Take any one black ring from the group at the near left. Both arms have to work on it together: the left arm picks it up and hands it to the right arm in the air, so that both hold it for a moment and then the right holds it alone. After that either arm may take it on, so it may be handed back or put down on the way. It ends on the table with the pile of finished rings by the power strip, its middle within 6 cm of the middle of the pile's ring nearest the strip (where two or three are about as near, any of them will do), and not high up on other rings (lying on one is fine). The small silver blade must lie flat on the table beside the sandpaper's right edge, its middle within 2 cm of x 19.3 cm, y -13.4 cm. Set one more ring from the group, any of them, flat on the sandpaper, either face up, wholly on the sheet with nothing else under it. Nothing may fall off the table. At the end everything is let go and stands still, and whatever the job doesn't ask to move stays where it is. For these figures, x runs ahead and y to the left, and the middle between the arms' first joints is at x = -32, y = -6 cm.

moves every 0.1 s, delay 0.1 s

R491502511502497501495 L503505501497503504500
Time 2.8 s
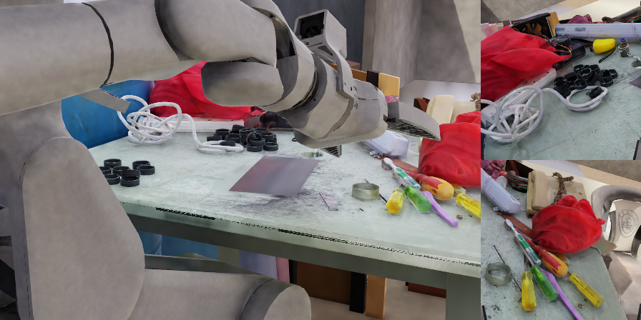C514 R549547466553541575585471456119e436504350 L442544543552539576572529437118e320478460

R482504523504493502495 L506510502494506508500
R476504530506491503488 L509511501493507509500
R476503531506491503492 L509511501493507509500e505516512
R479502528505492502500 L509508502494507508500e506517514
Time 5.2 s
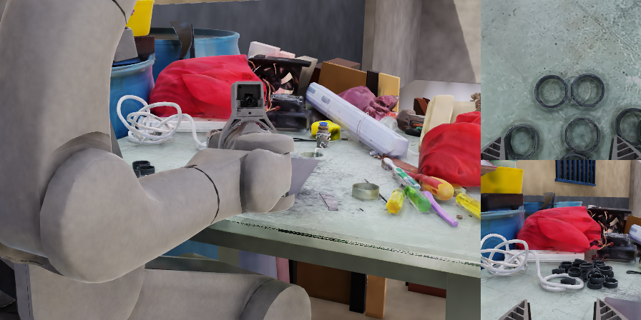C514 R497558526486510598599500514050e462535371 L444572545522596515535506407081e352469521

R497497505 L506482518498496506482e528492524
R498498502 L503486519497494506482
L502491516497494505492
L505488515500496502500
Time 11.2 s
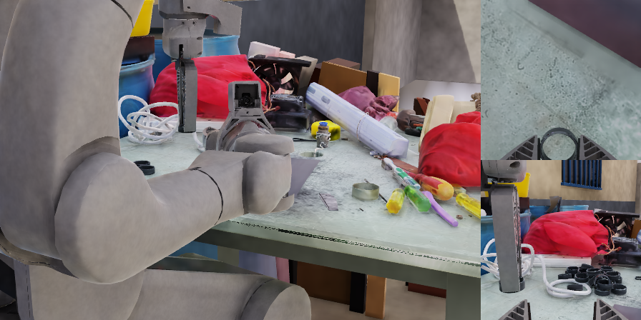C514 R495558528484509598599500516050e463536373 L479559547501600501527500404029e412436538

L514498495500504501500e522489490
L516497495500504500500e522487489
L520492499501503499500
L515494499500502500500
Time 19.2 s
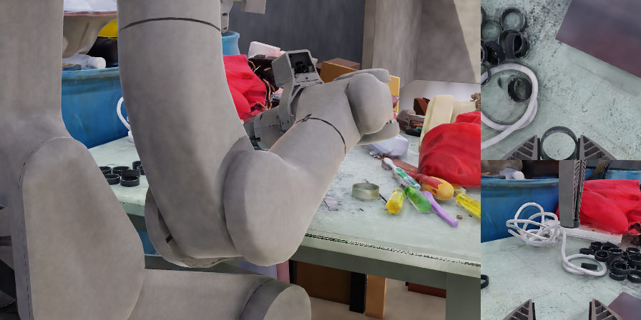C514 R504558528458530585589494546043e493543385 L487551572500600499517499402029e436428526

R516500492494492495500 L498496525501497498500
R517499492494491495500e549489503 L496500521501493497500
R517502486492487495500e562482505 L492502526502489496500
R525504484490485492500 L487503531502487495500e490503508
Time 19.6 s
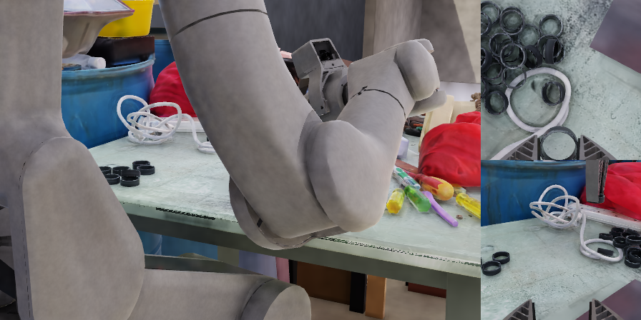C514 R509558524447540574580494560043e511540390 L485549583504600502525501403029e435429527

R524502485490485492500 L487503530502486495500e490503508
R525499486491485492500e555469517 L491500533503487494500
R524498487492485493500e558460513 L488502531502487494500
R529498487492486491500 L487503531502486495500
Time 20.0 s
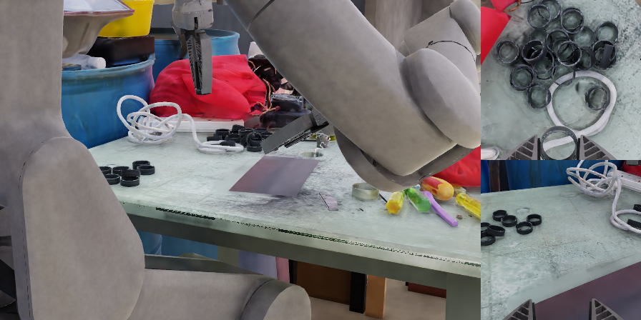C514 R515560517436555554563498578043e533529396 L480550595510599506543501410029e430431530

R530497488492487491500 L488503531502486495500
R527495493491499491500 L487503530502487495500
R527493498491510490500 L486504530502487495500
R512501495488513492500e517475490 L493502519502492497500
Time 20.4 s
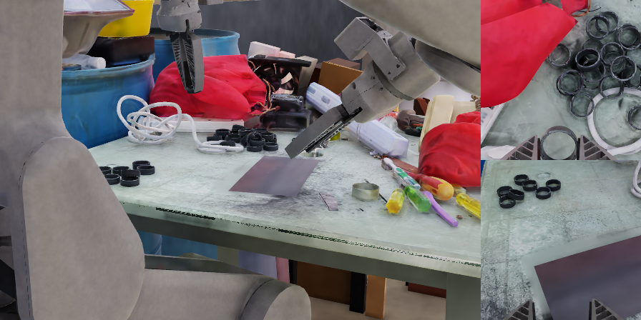C514 R524560512438568539556503583043e550514400 L474551607515598511560500420029e426434534

R509504494488513492500e517475494 L498501507501497499500
R514501495489513491500 L502500501
R510502495488513492500
R507503495488513492500 Le505498497
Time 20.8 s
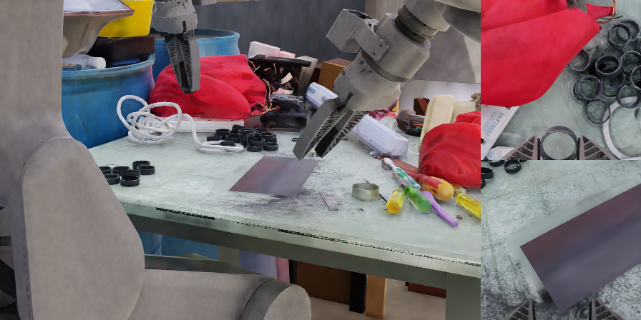C514 R528562509453580537571509570043e555506399 L472552610516598513563500423029e425436535

R507502497489513492500e508487521 L502500501e506497496
R507502497489513492500e507487525 L506496501
R511498498489513492500
R507499498489513493500 L498500501
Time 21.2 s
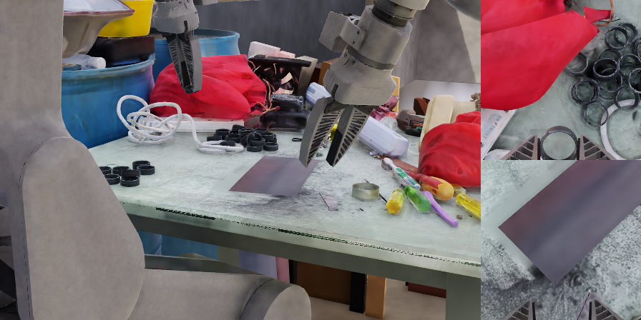C514 R529565506468590529583512554043e558501407 L473552610516598513563500423029e426435534

R518495499489515489500e523428530 L498500501
R524493498487518487500e518425535
R526492496485519486500e511430541
R525490498489516488500e507442532
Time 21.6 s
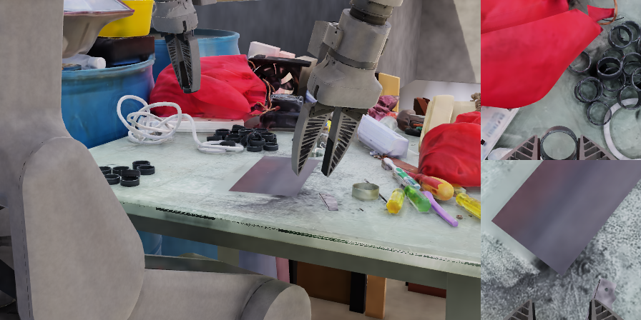C514 R528567505476595521590514542043e562486416 L473552610516598514563500423029e426435534

R526489498489515487500e502450533
R524489503491514488500e498458531
R518491506493511490500e496465528 Le506498497
R513493509495508493500 Le506498496
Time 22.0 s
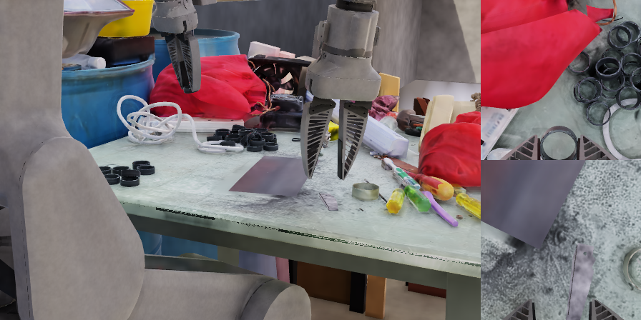C514 R534567501491599508597507523043e563471426 L472552610516598513564500423029e426435534

R508496506495507494500 L504497501
R507500502494507494500e492474521
R506499503496505496500e493475516 L496502500
R505495508500502497500 L497501500
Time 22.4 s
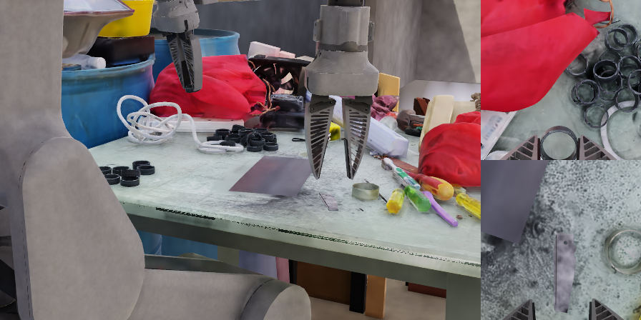C514 R536567500498600499599502512043e560462434 L473551610516598514563500423029e428435533

R501498505
hold
hold
R502501500
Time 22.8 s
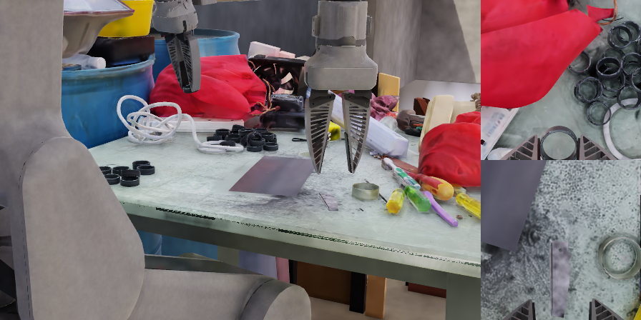C514 R537566502500600500599500511043e559459436 L473552610516598514564500423029e428435533

hold
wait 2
R499508504500502500490 L504515502
R497516507500504500490 L508529504
R495521507500504500495 L508537503
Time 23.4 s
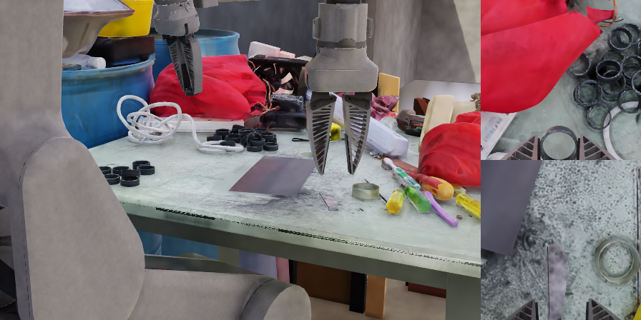C514 R537567504501600500600499509035e559459437 L474555611516598514563500423029e429437533

R496514504 L504524502
R497511501e497496505 L502521502
R498510500e498494504 L502522504
R500505505 L502523503
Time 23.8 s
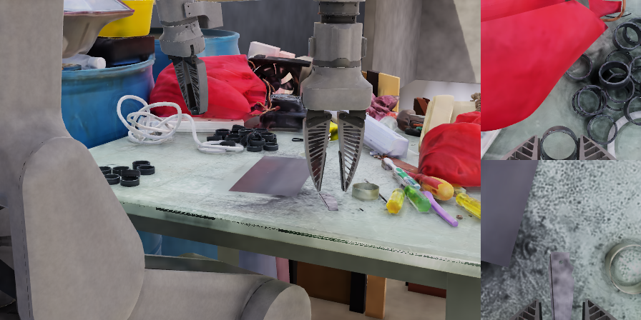C514 R536573504500600499600500506032e558461439 L476565611517598513564500423029e434446533

R500506503 L501519503
R500507500 L500515503
R499507499 L499513503
R499505499e498495503 L499509503
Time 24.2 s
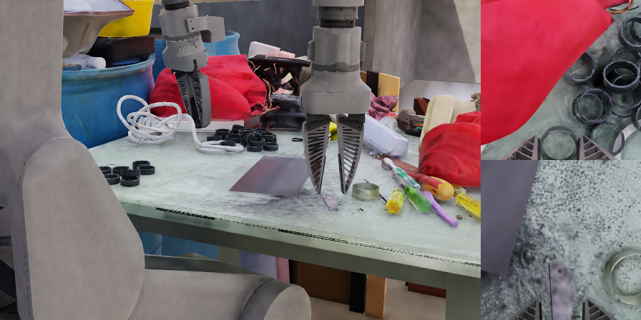C514 R536575506501600500600499506032e557461439 L478571612517598513563500423029e438453533

R499505499e498493503 L499508502
R501501503 L498507502
R500502502 L498506502
R500503500 L498505503
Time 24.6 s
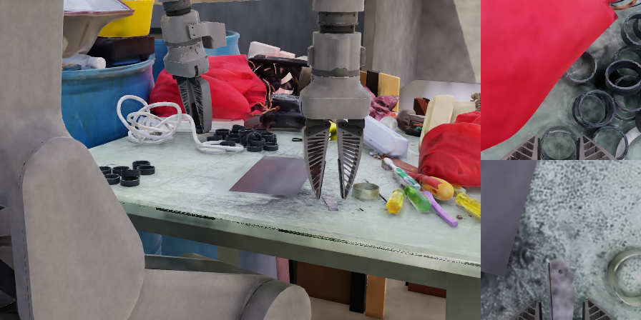C514 R536577505501600500600499506032e557460440 L478574612517598513563500423029e440457532

R500503500 L498506503
R499504499 L498507502
R499504499e498495503 L498505501
R500503499e498494502 L497502501
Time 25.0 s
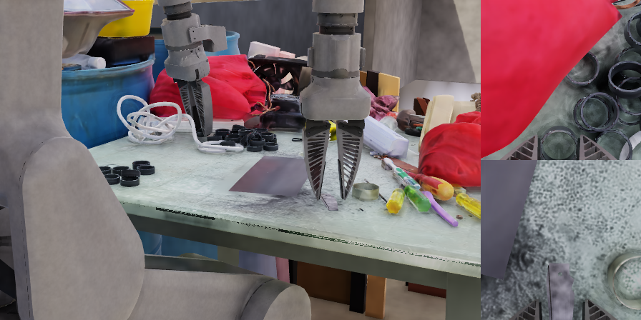C514 R536578505500600500600500506032e557460440 L479576613517598513563500423029e441460531

R500498503 L497501502
L496501502
L496501501e496497503
L496501500e496496503
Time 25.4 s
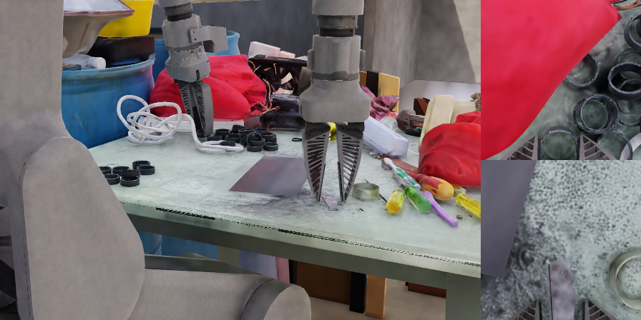C514 R536578505501600500600499506032e556458441 L479576613517598514563500422029e442461531

L493503500
L498501500
L502498501
L501498501
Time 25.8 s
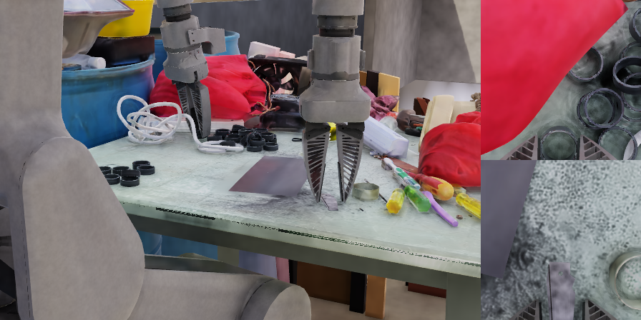C514 R536578505501600500600499507032e556458441 L478576613516598513563500423029e441461531

hold
hold
hold
hold
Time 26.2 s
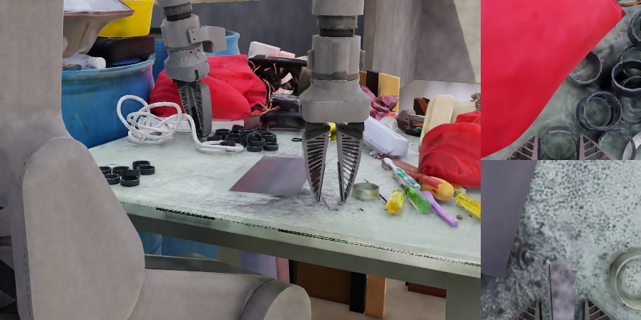C514 R536578505500600500600500507032e556458441 L478576613516598514563500423029e441460531

hold
L500501500500500500514
R500501500 L500501500500500500507
hold
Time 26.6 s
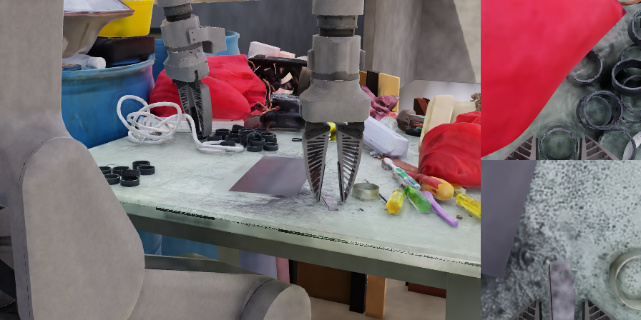C514 R536578505501600500600499507032e556458441 L478576613516598513563500423035e441460532

hold
R500502499 L499493500
R500502499 L498488499
L498474497
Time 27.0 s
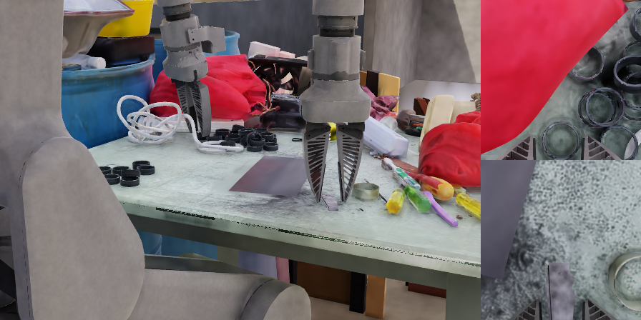C514 R536578506501600500600499507032e556458441 L477575613515598514563501423036e439458532

R499502499e498495503 L497465496
Re498494503 L499474498
L499477498
L497476496
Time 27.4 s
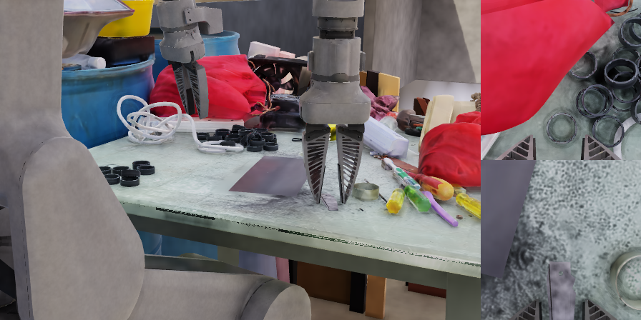C514 R536578505500600500600500507032e556457441 L476566612515598514563501423036e433447534

R500501501 L498474497
L499480498
L500484498
L500486497
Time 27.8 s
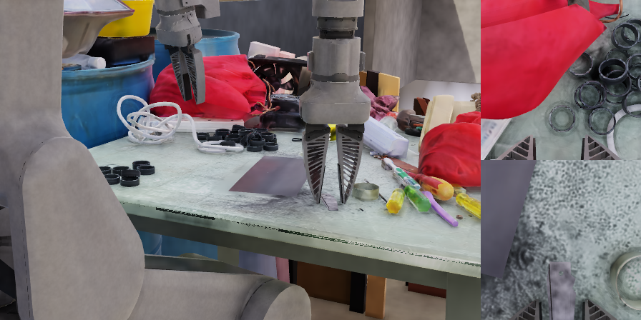C514 R536578505501600500600499507032e556457441 L474558611516598514563501423036e429440534

L500488497
L500490498
L500492498
L500493498
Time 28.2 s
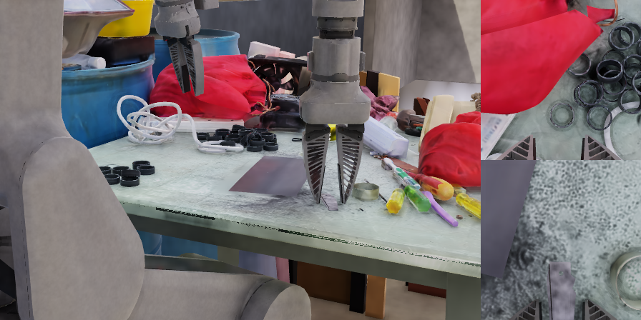C514 R536578505501600500600499507032e556457441 L474553610516598514563501423036e427437534

L500494498
Re498495502 L501494498
Re498495503 L501495498
R500501501 L501497498
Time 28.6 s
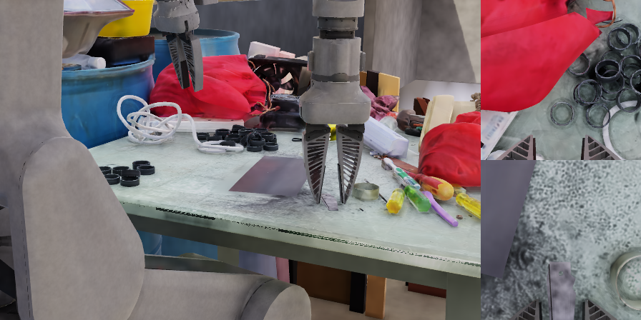C514 R536578505500600500600500507032e556456441 L473551610516598514563501423036e427436534

L501499498
R500502501 Le505498497
R500502501 Le506498496
R500503501 L507496500
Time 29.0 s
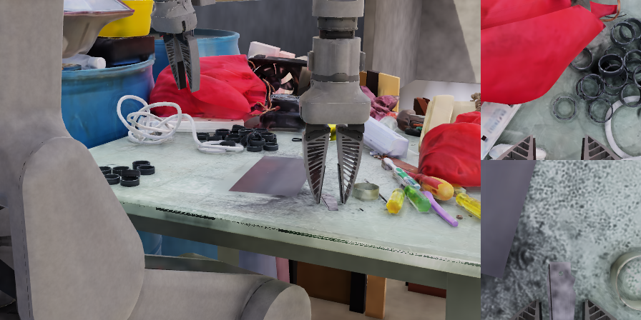C514 R536578505500600500600500507032e556455442 L472551610515598513564501423036e427435534

R500503501 L502500500
R500503501
R500503501
R500503501
